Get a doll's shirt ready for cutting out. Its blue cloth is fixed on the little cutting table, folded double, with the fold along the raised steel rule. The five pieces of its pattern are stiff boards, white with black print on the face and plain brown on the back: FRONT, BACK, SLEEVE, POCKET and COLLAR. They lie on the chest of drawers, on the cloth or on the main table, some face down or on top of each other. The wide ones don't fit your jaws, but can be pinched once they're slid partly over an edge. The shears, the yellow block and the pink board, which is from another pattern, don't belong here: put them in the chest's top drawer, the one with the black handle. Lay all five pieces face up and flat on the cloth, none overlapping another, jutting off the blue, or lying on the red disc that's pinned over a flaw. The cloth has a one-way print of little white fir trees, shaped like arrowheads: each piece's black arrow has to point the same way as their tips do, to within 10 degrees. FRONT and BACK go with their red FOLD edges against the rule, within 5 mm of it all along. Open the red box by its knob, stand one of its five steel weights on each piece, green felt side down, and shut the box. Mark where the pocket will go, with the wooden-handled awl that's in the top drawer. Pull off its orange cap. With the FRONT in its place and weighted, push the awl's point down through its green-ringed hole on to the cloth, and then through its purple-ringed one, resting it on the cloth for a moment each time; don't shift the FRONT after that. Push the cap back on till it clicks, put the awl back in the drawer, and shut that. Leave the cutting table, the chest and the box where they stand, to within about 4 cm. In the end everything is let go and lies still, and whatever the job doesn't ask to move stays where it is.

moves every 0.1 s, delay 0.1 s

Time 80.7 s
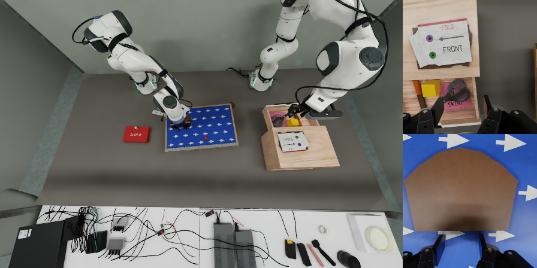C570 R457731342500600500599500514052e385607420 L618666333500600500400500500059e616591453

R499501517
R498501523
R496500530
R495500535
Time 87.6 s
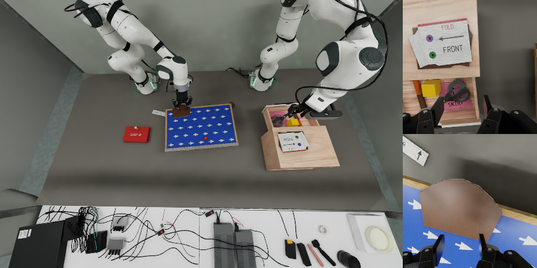C570 R457718378490594468591522535052e375594449 L618666333500600500400500500059e616591453

R484493538469477520494
R485495532470479522493
R489496527470480524500
R492499522470482526500
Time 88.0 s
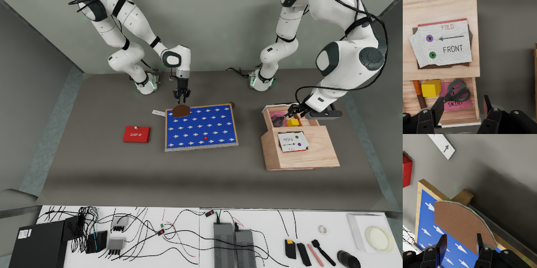C570 R453718391483576437573552544045e374594458 L618666333500600500400500500059e616591453

R496506520471483528500
R499516517473486530500
R503523514474489532500
R506529511476492532500
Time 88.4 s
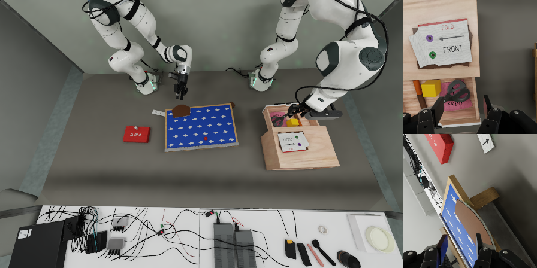C570 R449717397480545413546583532044e385597454 L618666333500600500400500500059e616591453

R507534509476494533500
R506534506479496529500
R504530503481498526500
R504521501485499520500
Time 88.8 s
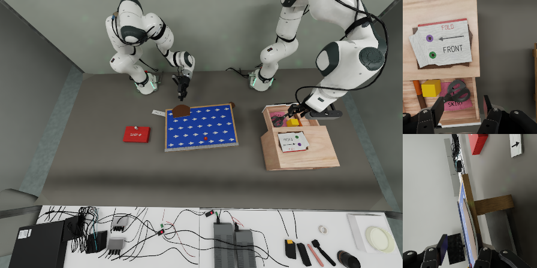C570 R450725401478515404515598512044e409612441 L618666333500600500400500500059e616591453

R504511499489500514500
R504502498493501509500
R504495497496501505500
R503492497498501504500
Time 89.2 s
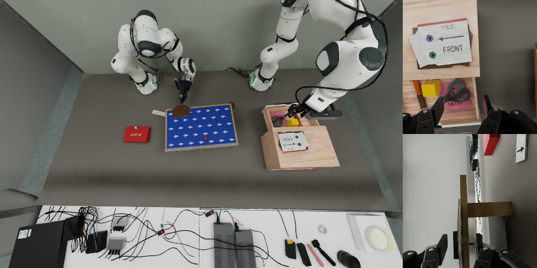C570 R450731401478502402503600502044e422624439 L618666333500600500400500500059e616591453

R502491497498500503500
R501492497499500504500
R501492497499500504500
R501494498499500503500
